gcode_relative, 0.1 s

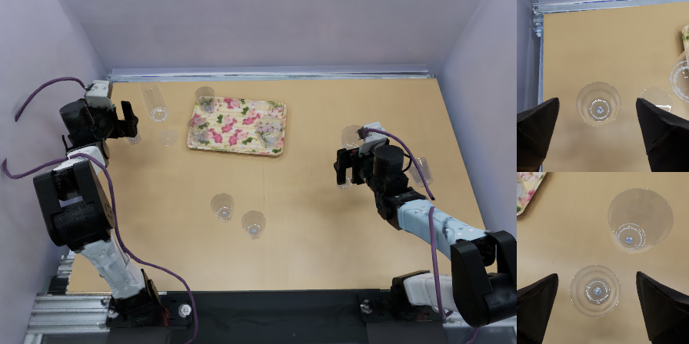R 356 -213 113, 88 23 -42, 25 -97 0, 82. L 504 425 129, 93 -10 -36, -11 -99 0, 83. Camera -160 36 972, 49 0 -87, -2 -100 -1

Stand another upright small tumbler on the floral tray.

T1 G91 G1 X0.0 Y0.0 Z0.0 A0.0 B0.0 C0.0 S83.0
T2 G91 G1 X0.8 Y0.2 Z-3.7 A0.2 B-0.1 C-0.2 S83.0
